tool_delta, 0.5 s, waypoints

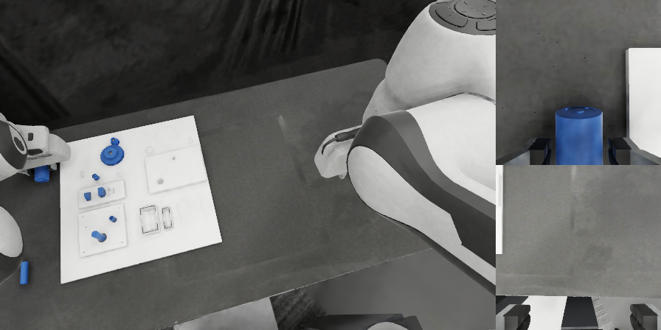R 198 474 228, 2 100 -3, 96 -1 29, 77. L -557 767 356, 0 100 -1, 97 0 25, 43. Camera 790, -1 90 43, 100 1 0

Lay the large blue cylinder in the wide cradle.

R500500500500500500501 L499500501500500500496
